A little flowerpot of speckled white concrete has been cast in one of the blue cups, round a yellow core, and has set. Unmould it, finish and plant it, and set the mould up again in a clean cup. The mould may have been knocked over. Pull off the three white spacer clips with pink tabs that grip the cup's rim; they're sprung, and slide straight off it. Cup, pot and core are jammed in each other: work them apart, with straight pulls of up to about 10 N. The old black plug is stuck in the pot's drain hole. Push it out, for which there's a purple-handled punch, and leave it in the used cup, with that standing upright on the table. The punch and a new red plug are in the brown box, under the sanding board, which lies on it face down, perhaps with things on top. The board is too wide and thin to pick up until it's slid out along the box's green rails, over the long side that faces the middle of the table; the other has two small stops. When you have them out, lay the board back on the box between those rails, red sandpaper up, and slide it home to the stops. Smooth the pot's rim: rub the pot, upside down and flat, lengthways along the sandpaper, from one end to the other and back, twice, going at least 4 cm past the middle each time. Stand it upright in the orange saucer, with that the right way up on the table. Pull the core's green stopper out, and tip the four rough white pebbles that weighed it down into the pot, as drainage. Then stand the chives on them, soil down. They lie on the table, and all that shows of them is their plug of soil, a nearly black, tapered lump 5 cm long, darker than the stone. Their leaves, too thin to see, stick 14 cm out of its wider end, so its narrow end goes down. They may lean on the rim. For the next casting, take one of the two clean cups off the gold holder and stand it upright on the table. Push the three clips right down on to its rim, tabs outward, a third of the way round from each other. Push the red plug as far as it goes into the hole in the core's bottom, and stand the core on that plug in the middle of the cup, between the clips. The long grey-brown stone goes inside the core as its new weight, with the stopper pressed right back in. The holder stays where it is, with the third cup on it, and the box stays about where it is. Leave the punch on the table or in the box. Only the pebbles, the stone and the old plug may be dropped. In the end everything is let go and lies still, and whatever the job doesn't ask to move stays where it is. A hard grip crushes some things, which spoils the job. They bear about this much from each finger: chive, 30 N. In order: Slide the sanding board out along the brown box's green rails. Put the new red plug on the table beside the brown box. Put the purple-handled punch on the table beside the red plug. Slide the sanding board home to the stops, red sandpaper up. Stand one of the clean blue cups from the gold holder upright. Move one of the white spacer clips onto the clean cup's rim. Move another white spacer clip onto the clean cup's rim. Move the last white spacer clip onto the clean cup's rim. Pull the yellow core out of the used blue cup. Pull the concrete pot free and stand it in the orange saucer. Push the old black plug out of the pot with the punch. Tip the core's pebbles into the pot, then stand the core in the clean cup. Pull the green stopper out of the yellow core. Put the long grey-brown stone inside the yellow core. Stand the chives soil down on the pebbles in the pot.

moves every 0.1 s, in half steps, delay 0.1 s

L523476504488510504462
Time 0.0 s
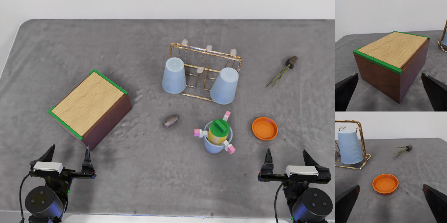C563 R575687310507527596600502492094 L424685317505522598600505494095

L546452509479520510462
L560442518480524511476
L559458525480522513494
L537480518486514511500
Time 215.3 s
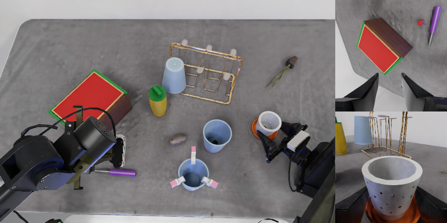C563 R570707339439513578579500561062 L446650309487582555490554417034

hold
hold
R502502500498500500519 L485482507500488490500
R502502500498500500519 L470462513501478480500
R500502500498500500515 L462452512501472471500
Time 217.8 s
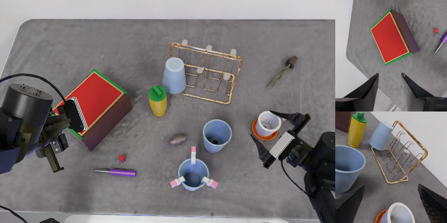C563 R556677327447534578560450563079 L434635313494582557529556422034

R461472470504494473500
R462476466505492471500
R459474458505490467500
R471478470504492475500
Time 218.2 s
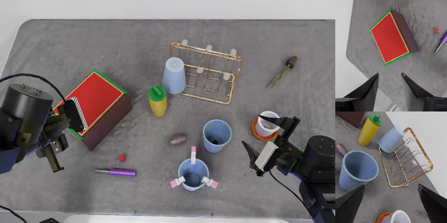C563 R548672321449540576546439564079 L434635314494582557529556422034

R476482476502492473500
R469478475500488465500
R463472486502486461500
R467478497499486460500
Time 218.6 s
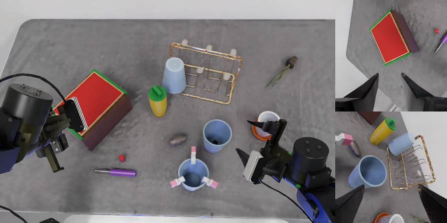C563 R540668315452551571525430567079 L434635314494582557529556422034

R466484516495488458500
R464484526495488458500
R459490535497488458500
R454492540497488460500
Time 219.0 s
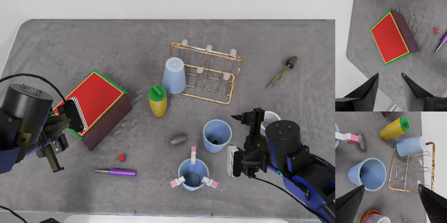C563 R533666319461565565502429571079 L434635314494582557529556422034

R451496545497488460500
R449500547497488460500
R468500530500492476500
R468504528500492476500
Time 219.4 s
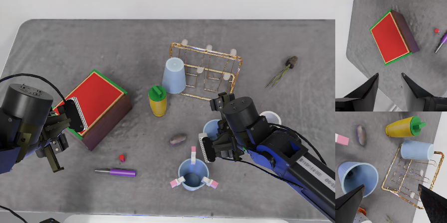C563 R524668327474575561478434572079 L434635314494582557529556422034

R453506536501490467500
R462506527500492476500
R465510524500492474500
R453508534501490469500
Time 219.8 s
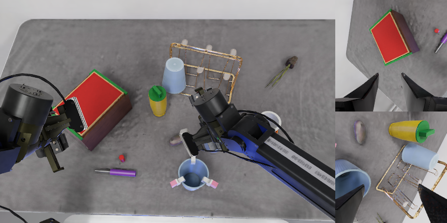C563 R517670333485579559463440571079 L434635314494582557529556422034

R462510525502492477500
R465514520502492473500
R452512528503490467500
R440522528504486461500
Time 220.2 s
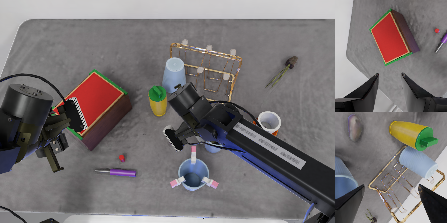C563 R507673339498580560446448567079 L434635314494582557529556422034

R445526523505484459500
R450522518507484458500
R450520516507484458500
R451516512507486458500
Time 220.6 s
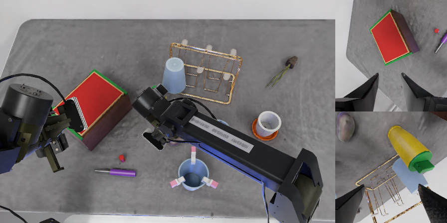C563 R496678344512576564428463558079 L434635314494582557529556422034

R455516508509486458500
R458514505509484458500
R462510502510484460500
R478504502506490473500
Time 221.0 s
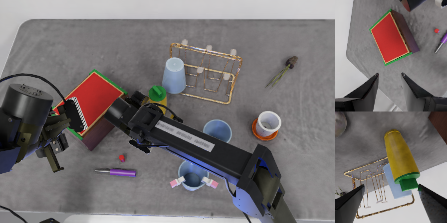C563 R487681345522569569416477550079 L434635314494582557529556422034

R482502501506492475500
R482500503508492474500
R480504499508490472500
R488504498505492481500
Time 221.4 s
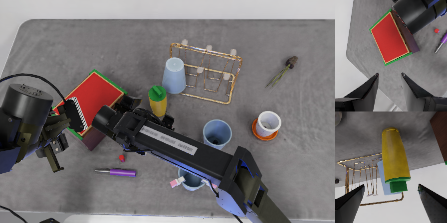C563 R482681345528560575410489543079 L434635314494582557529556422034

R495502505504494485500
R498504512504496487500
R496508515504496487500
R496510515504496487500
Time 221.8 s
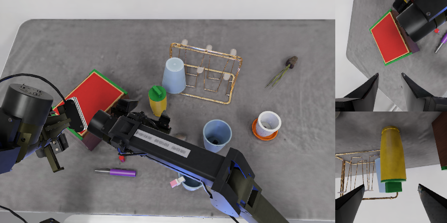C563 R481682346530557577408495540079 L434635314494582557529556422034

R494506515504496487500
R498504511503498491500
R501502506
R501502504
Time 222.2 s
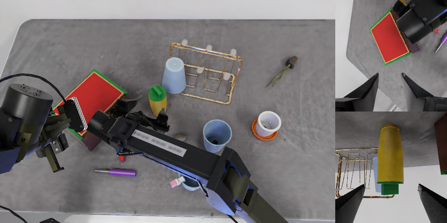C563 R480683348531554578407499538079 L434635314494582557529556422034

hold
hold
hold
hold
hold
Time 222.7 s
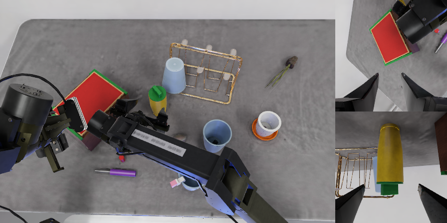C563 R480683348531553579407499538079 L434635314494582557529556422034

hold
hold
R510510521
R516518536
R516522538
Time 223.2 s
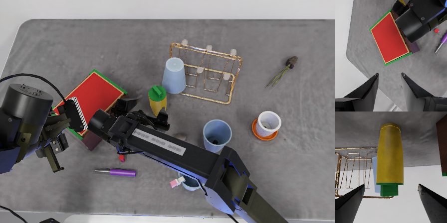C563 R481684350532553578407501538079 L434635314494582557529556422034

R511518533
R504514524
R501512520
R500508514
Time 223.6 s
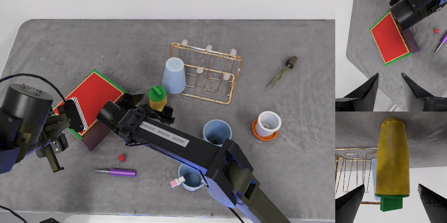C563 R485688356533553578408501538079 L434635314494582557529556422034

R500506510
R499510508
R502512510
R502512512
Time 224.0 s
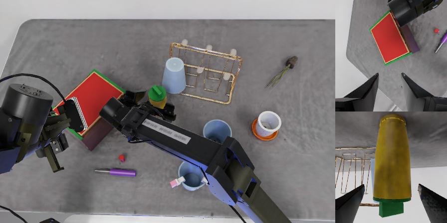C563 R486689359533553578408500538079 L434635314494582557529556422034

R500514512
R497512509
R496508503
R496506499
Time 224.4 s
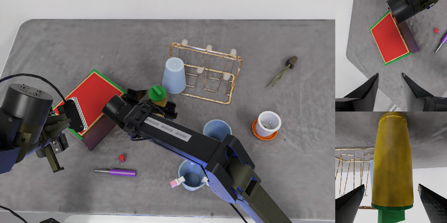C563 R487690361533553578408500538079 L434635314494582557529556422034

R496504499
R496504499
R496504499
hold
hold
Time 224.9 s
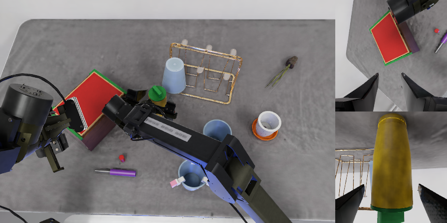C563 R486691361532553578407500538079 L434635314494582557529556422034

hold
hold
hold
R500500500500500500460
R500500500500500500460
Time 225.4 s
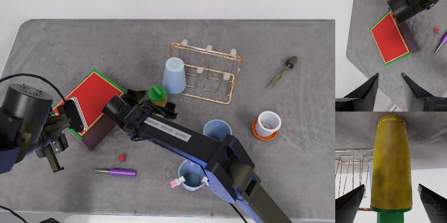C563 R486691361532554578407500538073 L434635314494582557529556422034

R500500500500500500460
R500500500500500500460
R500500500500500500460
R500500500500500500460
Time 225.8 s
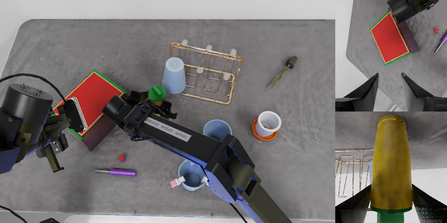C563 R486691361532553578407500538055 L434635314494582557529556422034

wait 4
R500470500
R502440500
R504436499
R498432486503494493490
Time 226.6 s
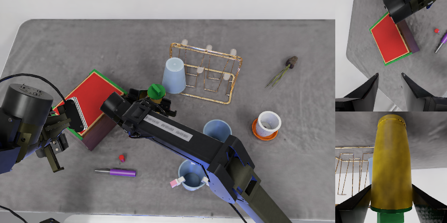C563 R485685360531555577407500537055 L434635314494582557529556422034

R487428472502486489490
R488436476505488491490
R482450464504482487490
R480466453503476481490
